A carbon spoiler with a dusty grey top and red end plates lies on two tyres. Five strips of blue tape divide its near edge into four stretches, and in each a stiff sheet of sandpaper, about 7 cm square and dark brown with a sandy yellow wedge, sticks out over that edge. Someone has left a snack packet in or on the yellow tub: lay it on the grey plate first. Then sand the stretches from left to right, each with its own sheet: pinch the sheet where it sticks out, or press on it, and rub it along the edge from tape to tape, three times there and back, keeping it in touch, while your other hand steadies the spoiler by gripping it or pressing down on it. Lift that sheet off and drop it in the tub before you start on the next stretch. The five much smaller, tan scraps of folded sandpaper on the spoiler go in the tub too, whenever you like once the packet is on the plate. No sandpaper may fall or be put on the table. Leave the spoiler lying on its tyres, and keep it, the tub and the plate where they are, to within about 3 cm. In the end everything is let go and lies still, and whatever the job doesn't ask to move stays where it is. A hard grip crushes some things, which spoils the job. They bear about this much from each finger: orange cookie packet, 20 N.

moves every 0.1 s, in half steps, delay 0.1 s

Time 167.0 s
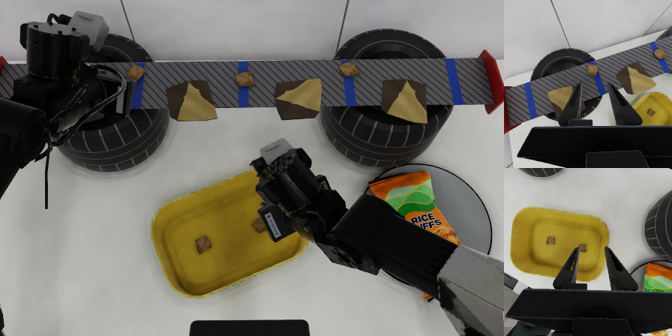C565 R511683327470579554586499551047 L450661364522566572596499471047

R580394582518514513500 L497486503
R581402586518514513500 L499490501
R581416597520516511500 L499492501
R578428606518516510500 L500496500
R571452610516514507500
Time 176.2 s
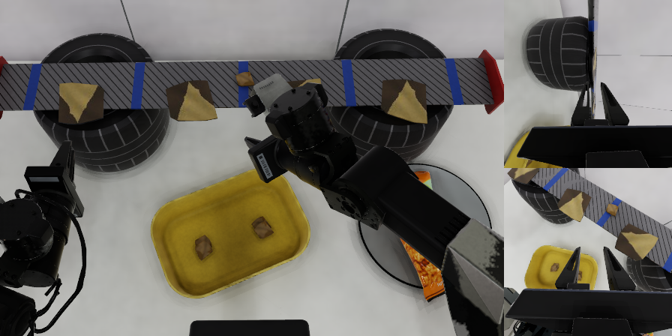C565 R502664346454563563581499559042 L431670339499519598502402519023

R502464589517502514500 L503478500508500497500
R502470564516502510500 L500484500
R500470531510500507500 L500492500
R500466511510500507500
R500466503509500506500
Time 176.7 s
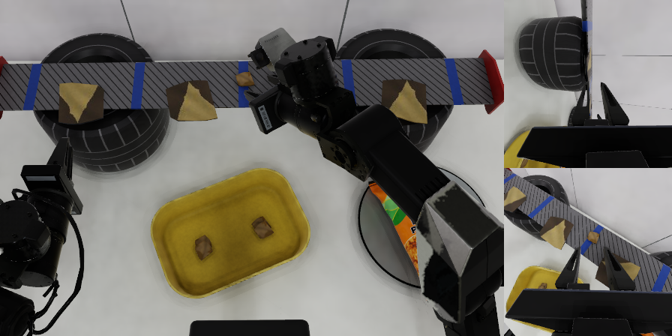C565 R502664362452557567581500558042 L431667339499516599500401516023

R501468501509500506500
R501466501509500506500
R501470501507500504500
R500474500506500503500
R500484500
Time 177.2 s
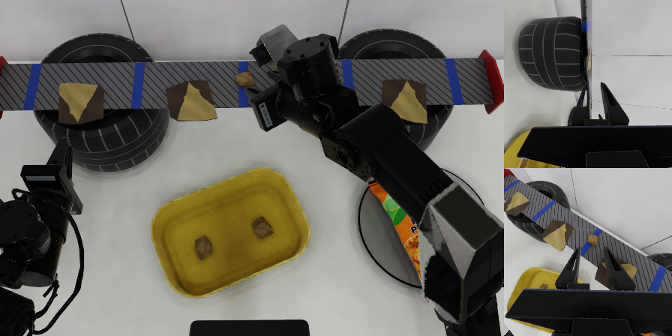C565 R502661362451554568581500558042 L431667340499515599500401515023

R501494499
hold
hold
hold
hold
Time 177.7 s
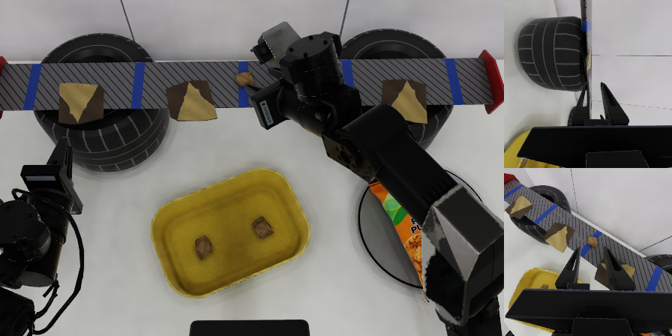C565 R502659362451553569581500558042 L431667340499515599500401515023

R493510510 L500508508503500500500
R487520518 L500514517506500500500
R478542531 L499534533507500501500
R471560541 L497546545510500501500
R475566537 L496548550
R483562526 L496548550496500504500
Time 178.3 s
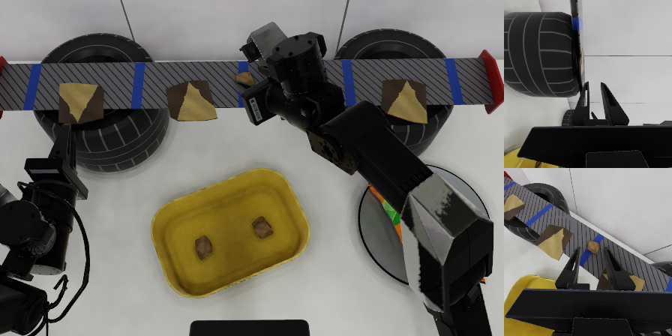C565 R498667368451553569581499558042 L432668346500503600498400503023

R493546513 L497528545
R499528504 L496516544
R501518501497500500460 L496510533
R503512500497500500460 L497510523
R503512500499500499474 L497512511501498501476
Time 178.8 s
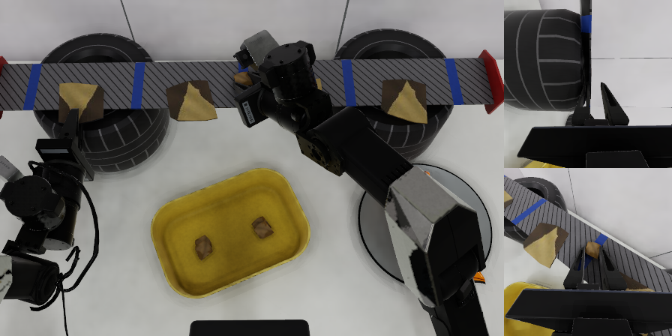C565 R496672370450551570581500559026 L432671355500503600499400503023

R501512499497500497477 L499514504506500503476
R501512499496500499476 L499514501501500501490
R501512499496500499476 L497512500
R501512499 L497504500
R500512500
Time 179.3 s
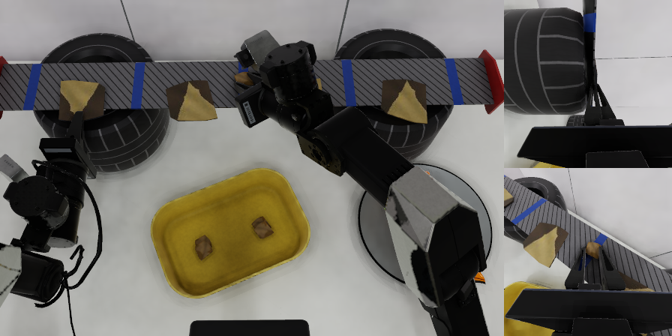C565 R496672370450551570581500559025 L432673356500501600499400501000

R500510500
R501510499
R500510500
R500510500
R500510500
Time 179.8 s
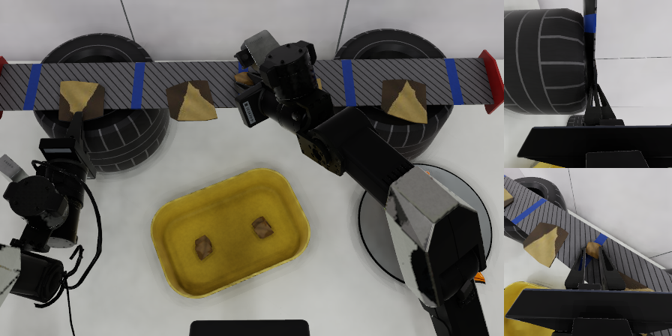C565 R496672370450551570581500559025 L432673356500501600500400501000

R500508500
R500508500
R500508500
R504492493
R507478484
R510460453496500496490
R511442426494500494490
R502450395493500496490
R495462377494500497490
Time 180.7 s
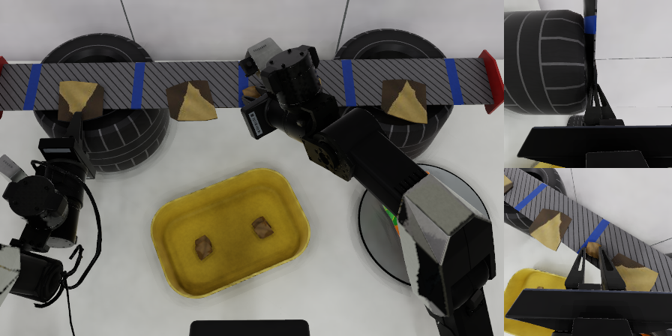C565 R499672361454561565582500557025 L431673356500501600500400501000

R497492376496498496490
R498518383494498494490
R501550405493498496490
R500572424491498494490
R503584441491500494490
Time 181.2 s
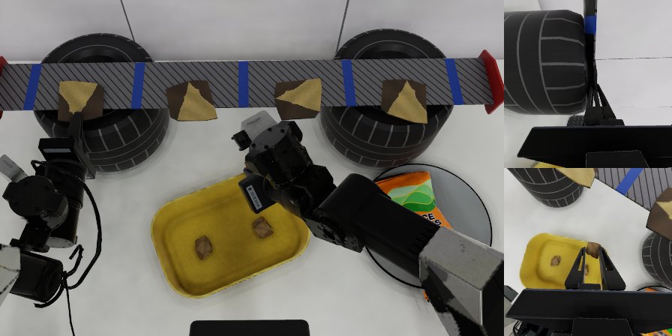C565 R501682334461572557582500557025 L431673356500501600500400501000

R500584449493500496490
R498566462496500499490
R494550472497500500490
R490524484
R489504494504498504490
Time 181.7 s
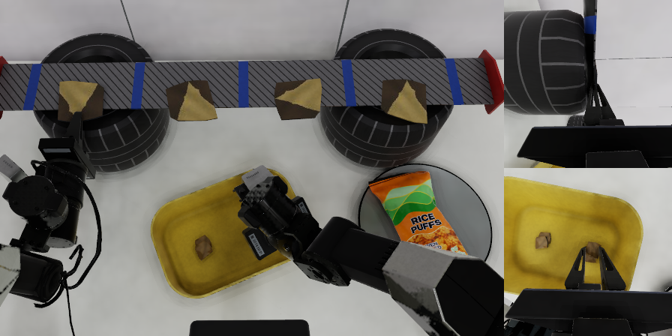C565 R503705323468581549583499556025 L431673356500501600500400501000

R487482501506498506519
R486470506507498507519
R489452503509500508514
R490436501509500508500
R504400504511504511500
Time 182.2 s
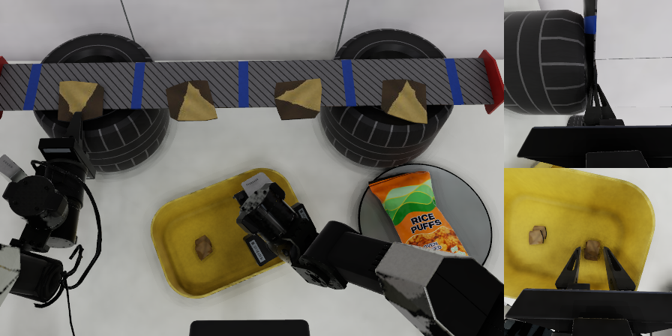C565 R504707321470582548583498556042 L431673356500501600500400501000

R518372507513508513500
R547364521516516515460
R568372536518520515460
R591390548518524513474
R599402553517524511494
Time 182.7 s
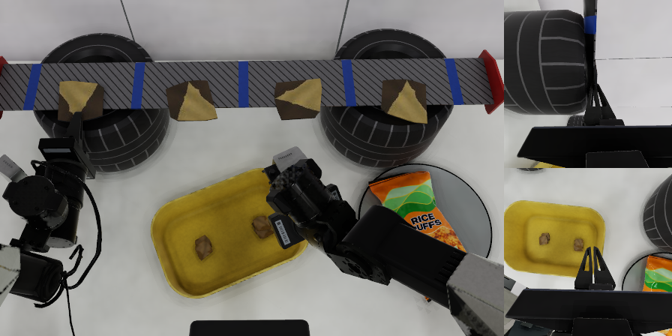C565 R516686324472579555589499546004 L431673356500501600500400501000

R606410557518524510500
R609414560520526511500
R609422563520526511500
R609424566520524508500
R609430572520524506500
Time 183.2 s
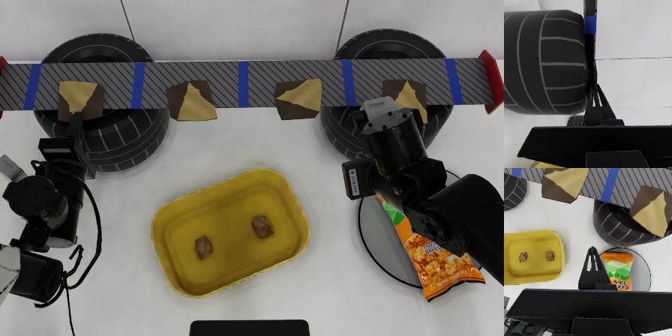C565 R543672338483573566596499526000 L431673356500501600500400501000

R608434579520526506500
R604444586520526506500
R599458593520524503500
R588472596518522501500
R581478597518518501500
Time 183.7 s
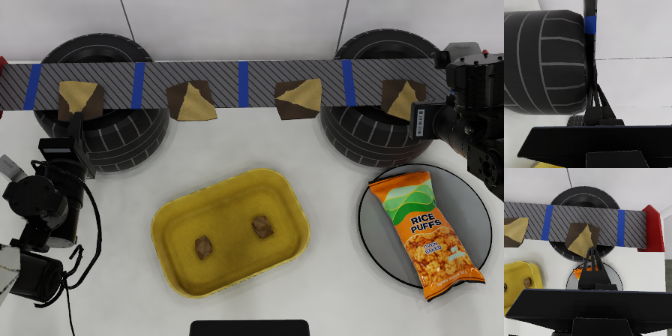C565 R568665357496567574600499506000 L431673356500501600500400501000

R558492580516510501500
R544500563513506501500
R523506539511502500500
R510506527513502499500
R500512511510500499500
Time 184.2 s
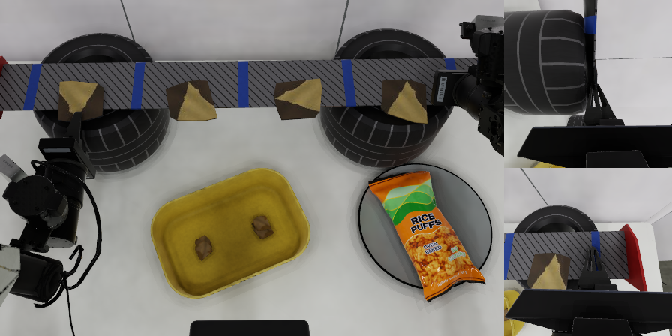C565 R580671373501564577600500498000 L431673356500501600500400501000

R497512506508500500500
R499524501
R499538499
R499542496
R499546493492498497500
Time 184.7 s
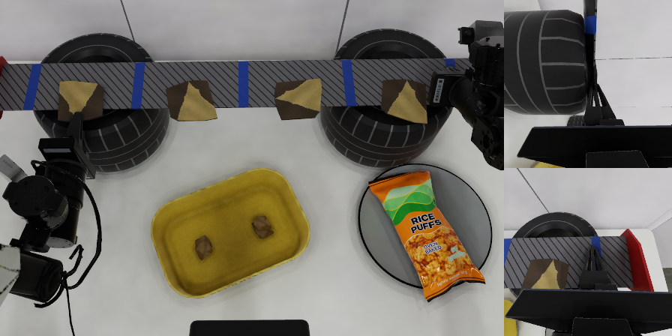C565 R579672375501556583600501498000 L431673356500501600500400501000

R500544492489498497500
R500544489486500497500
R499544490484500499500
R499544490484500499500
R499544490486500497500
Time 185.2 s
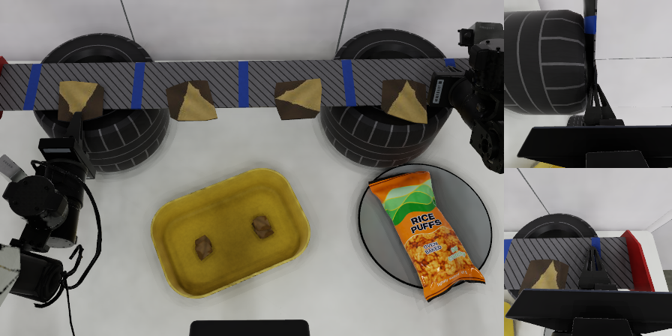C565 R579672375501555584600501498000 L431673356500501600500400501000

R499544490486500497500
R499544490484498499500
R499544490484498499500
R500544489486500497500 L524512496
R500544489486500497500 L549526493
R499544490486500497500 L592526495501504501500
R499544490484500499500 L617524501
R499544490486500500500 L613520502497508503500
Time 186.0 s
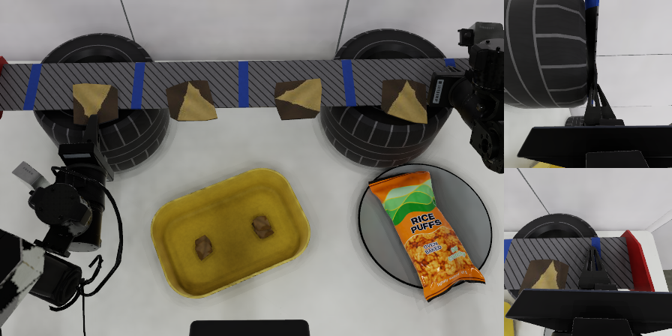C565 R579672375501555584600501498000 L440673355496498600498400498000

R499544490486498497500 L592518501497508503500
R499544490486500497500 L517516500496504501500
R500544489486500497500 L462516499494504503500
R499544490484500499500 L397514499493500504500
R499544490484500499500 L354514499492494503500
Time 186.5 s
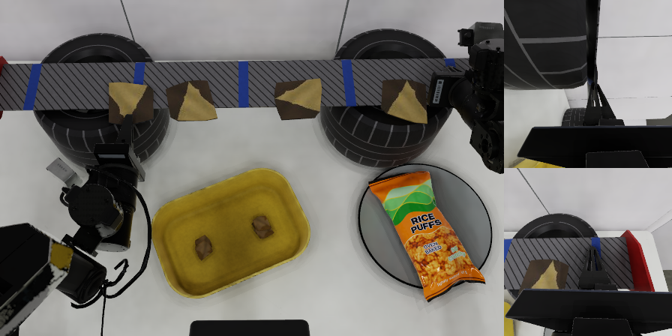C565 R579672375501555584600501499000 L449673355503497600498400497000

R499544490484498499500 L335512497492490503500
R499544490486500500500 L335512494493490501500
R500544489486500497500 L360514494493490501500
R500544489486500497500 L387514495494490500500
R499544490486500497500 L470514499494494500500
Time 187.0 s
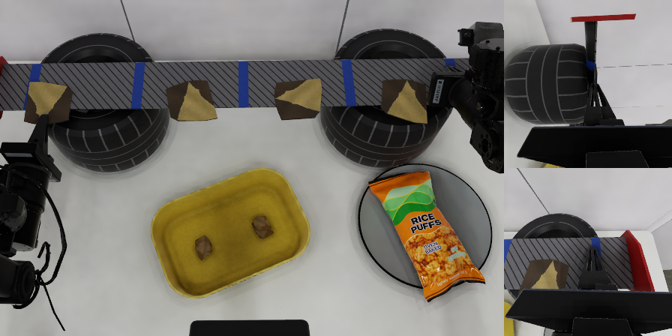C565 R579672375501555584600501498000 L416673355502499600501400499000

R499544490484500499500 L537514500494494500500
R499544490486500500500 L609514501
R499544490486498497500 L648516501497508500500
R499544490486500497500 L667516502500512500500
R499544490484500499500 L667518502499510501500
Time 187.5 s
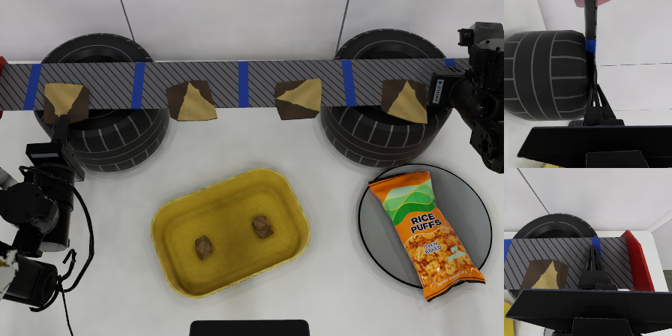C565 R579672375501555584600501499000 L429673355495498600499400498000

R499544490484498499500 L641518502496508501500
R499544490486500497500 L617518501496510501500
R500544489486500497500 L534516500497506503500
R499544490486500500500 L466516500494504503500
R499544490486500500500 L397514499494500503500
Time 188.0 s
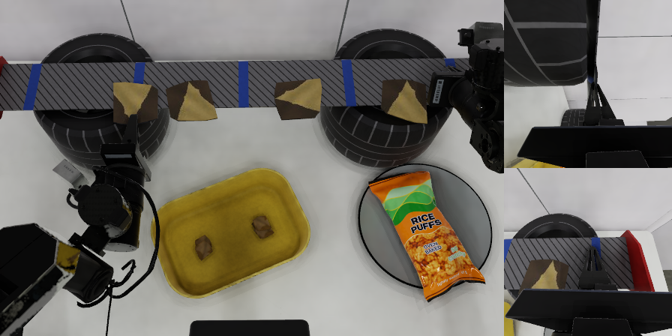C565 R579672375501555584600501499000 L452673355501497600498400497000

R499544490486500497500 L353514498493494504500
R500544489486500497500 L335514497492490503500
R499544490484498499500 L335514497492490500500
R499544490484500499500 L361512495493490501500
R500544489486500497500 L384514495493490501500
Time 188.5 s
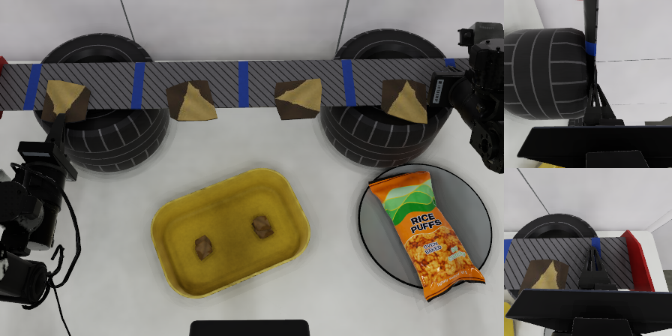C565 R579672375501555584600501498000 L422673355503499600500400499000

R499544490486500497500 L469514497494494500500
R499544490484500499500 L535514498496492499500
R499544490484498499500 L610514499
R499544490486498497500 L648516501497508500500
R500544489486500497500 L667516502499512501500
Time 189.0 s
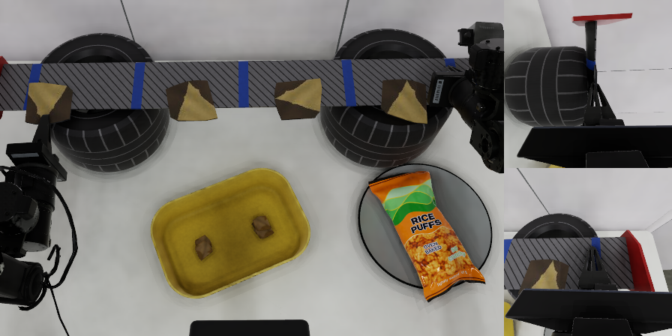C565 R579672375501555584600501499000 L422673355494499600500400499000

R500544489484500499500 L667518502499510501500
R499544490486500500500 L641518502497510500500
R500544489486500497500 L616518502496510501500
R500544489486500497500 L531516500496504504500
R499544490484500499500 L467516499494504503500
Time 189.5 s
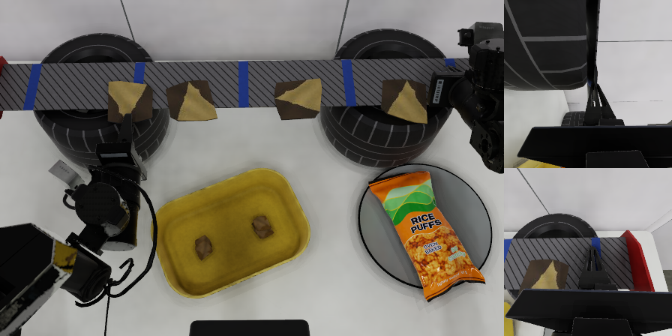C565 R579672375501555584600501499000 L452673355498497600498400497000

R499544490484500499500 L397514499494500503500
R499544490484500499500 L354514499493494504500
R499544490484500499500 L335514497492490503500
R499544490486500497500 L335514494493490501500
R499544490487500499500 L360512494493490501500
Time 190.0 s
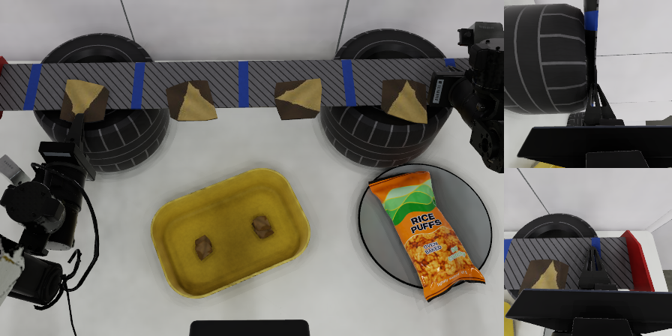C565 R579672375501555584600501499000 L428673355504498600500400498000

R499544490486498500500 L387514495493490499500
R499544490484500499500 L469514497494494500500
R500544489484500499500 L533514501494494500500
R499544490484500499500 L605514502
R500544489486500497500 L643514501497508500500
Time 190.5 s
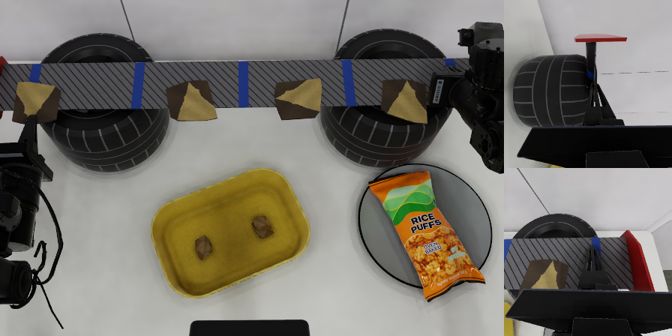C565 R579672375501555584600501499000 L416673355495499600500400499000

R500544489486500497500 L663516501499512501500
R499544490484500499500 L660518501499510501500
R499544490484500499500 L637518501497510500500
R499544490484500499500 L612518501496508501500
R499544490484500499500 L562516503497504503500
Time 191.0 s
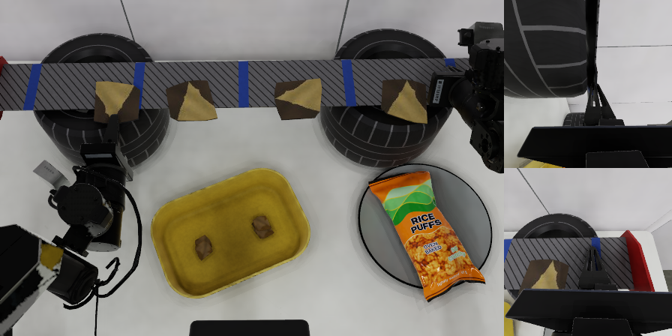C565 R579672375501555584600501499000 L447673355497498600498400498000

R499544490484500499500 L531516500497506503500
R499544490487500499500 L510496499
R499544490487500499500 L508474497
R499544490484500499500 L508462489
R497544489484498499500 L507452482
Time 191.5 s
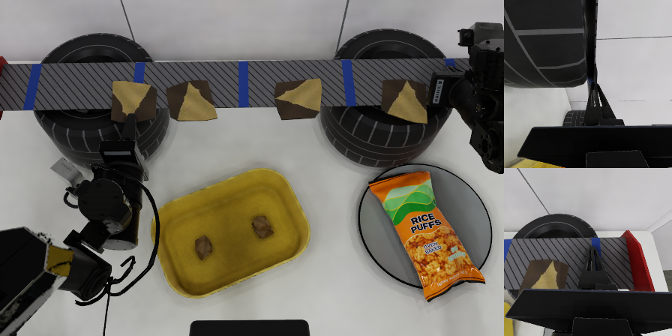C565 R579672375501554584600501499000 L452673355498501600500400501000

R499544490484498499500 L504462487
R500544489486500497500 L503480494
R500544489484500499500 L503492497
R500544489484500499500
R500544489486500497500
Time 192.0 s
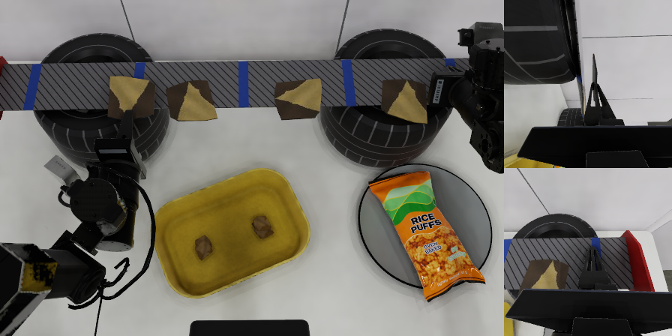C565 R579672375501555584600501499000 L453667353500499600499400499000

R500544489486500497500 L504502499
R499544490484500499500
R499544490484500499500
R499544490484500499500
R499544490484500499500
R499544490484500499500 L506498483
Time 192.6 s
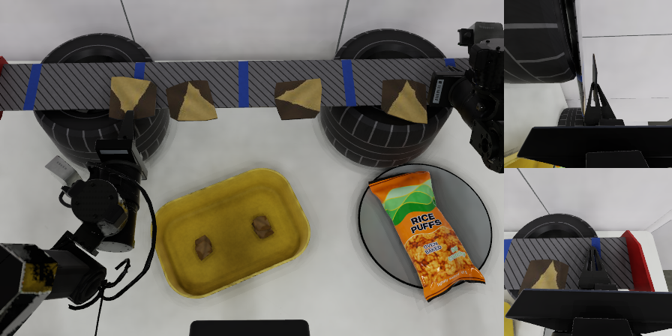C565 R579672375501555584600501499000 L453667353500499600499400499000

R499544490486500497500 L511496463
R499544490487500499500 L534496426492508500500
R499544490486500500500 L550496398486516500500
R499544490484500499500 L577502391473532499500
R500544489484500499500 L593512398465542499500
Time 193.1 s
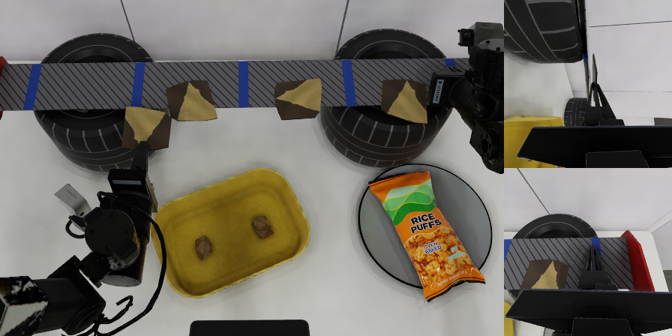C565 R579672375501555584600501499000 L461670338506510599503401510000

R499544490484498499500 L603522416460546503500
R499544490486500497500 L610536429458548509500
R500544489486500497500 L594562444459544513500
R499544490484500499500 L579582457462540516500
R499544490484500499500 L547588473469530517500
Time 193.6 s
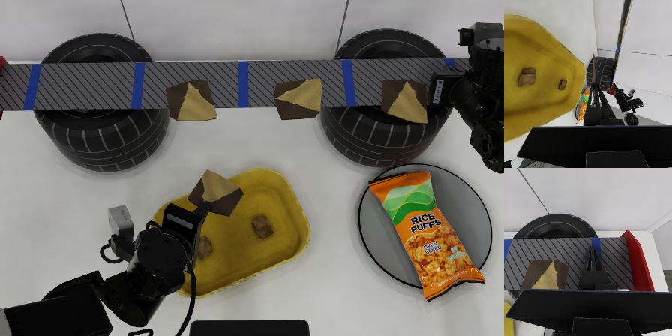C565 R579672375501555584600501499000 L485681319540545580520411540000

R499544490484498499500 L525582486477520514500
R499544490486498497500 L508556494489510509500
R500544489486500497500 L500538500496502504500
R500544489484500499500 L499516501499500501532
R499544490484500499500 L499502501499500501532
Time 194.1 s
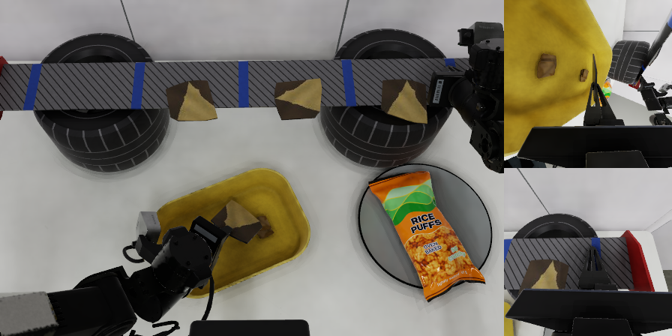C565 R579672375501555584600501499000 L491694316546558567532418548005

R500544489486500497500 L499496501500500500522
R500544489486500497500 L500492503499500499505
R499544490486500500500 L496478499503496497492
R499544490486500500500 L490462496506490494491
R500544489486500497500 L482430504516478490495
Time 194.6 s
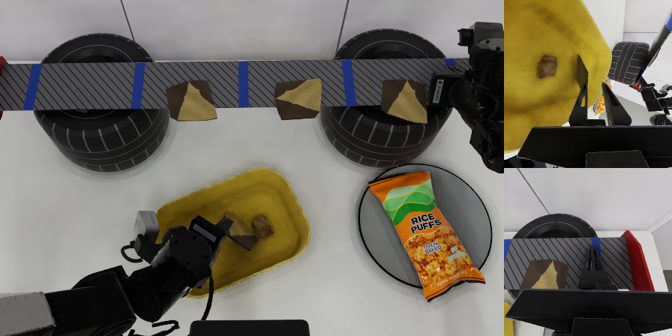C565 R579672375501555584600501499000 L490693316544558569532418548026

R500544489486500497500 L476406516524466484500
R499544490484500499500 L469404545532458481500
R499544490484500499500 L465414569538454484500
R499544490484500499500 L464436588538452487500
R499544490484500499500 L462458595535454493500
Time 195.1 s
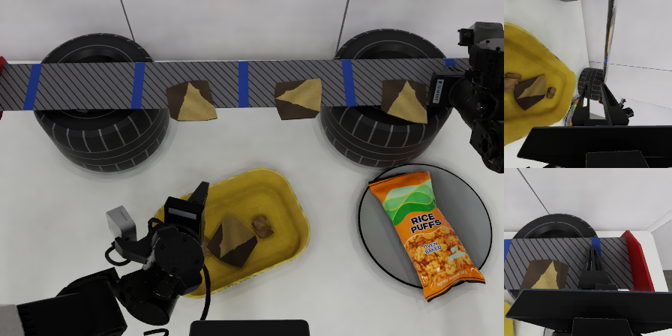C565 R579672375501555584600501499000 L482671326521531593506405531023

R499544490484500499500 L471484575524466498500
R499544490486500497500 L480500554514476500500
R499544490487500499500 L492506528506488500500
R499544490486500500500 L497506511
R499544490484498499500 L499504504
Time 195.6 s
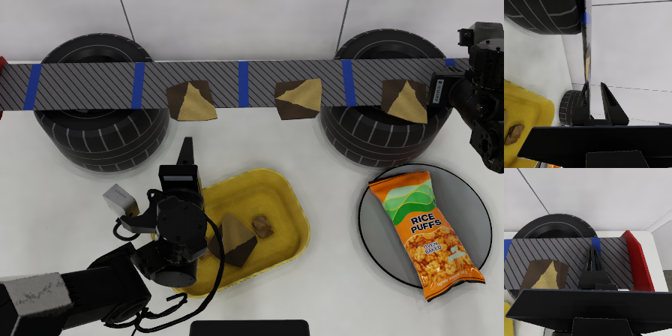C565 R579672375501554584600501499000 L477667339500515599499401515023

R500544489484500499500 L497500503
R500544489484500499500 L497500503
R500544489486500497500 L497498503
R500544489486500497500
R499544490484500499500
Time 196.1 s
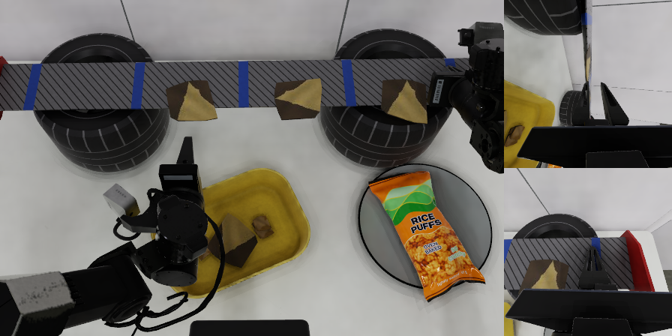C565 R579672375501555584600501499000 L476667340500515599499401515023

R499544490484500499500
R499544490484500499500 L500506508504500501500
R499544490484500499500 L500514517507500501500
R499544490486500497500 L499532533510500501500
R499544490486500497500 L502544544511500503500
R499544490484498499500 L500542548507498504500
